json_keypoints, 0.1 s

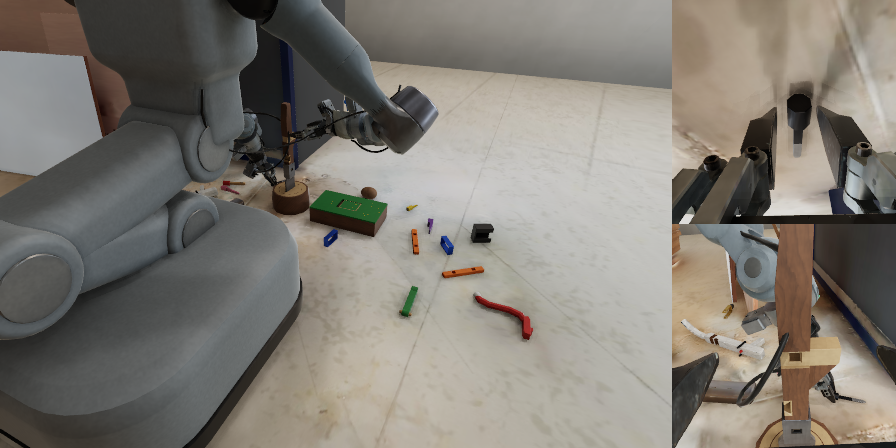R 407 -39 297, 11 96 -25, 99 -12 0, 101. L 514 146 15, 39 -12 -91, 33 95 1, 26. Camera -670 -640 755, 76 33 -56, 40 -92 0
{"right": {"points": [393.1, -154.6, 327.4, 346.6, -32.3, 296.9, 466.5, -46.3, 296.9]}, "left": {"points": [467.4, 161.0, 124.8, 521.3, 168.4, 15.4, 506.2, 124.5, 14.8]}}

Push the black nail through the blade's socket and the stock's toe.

{"right": {"points": [392.8, -154.5, 327.3, 346.2, -32.2, 296.7, 466.4, -46.3, 296.9]}, "left": {"points": [467.3, 162.0, 124.0, 517.1, 156.9, 14.4, 510.6, 138.0, 14.2]}}
